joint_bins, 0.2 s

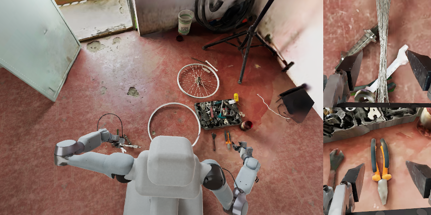R joints -96 58 66 77 18 -17 -40, 293 -618 153, 68 0 -73, 0 -100 0, 58. L joints 7 -10 83 -91 -11 -8 32, 226 390 112, -2 -33 -94, -100 6 0, 59. Camera -21 31 1557, 40 2 -92, 6 -100 0

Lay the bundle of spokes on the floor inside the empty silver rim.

128 128 128 128 128 128 128 146 132 121 130 138 125 120 125 104
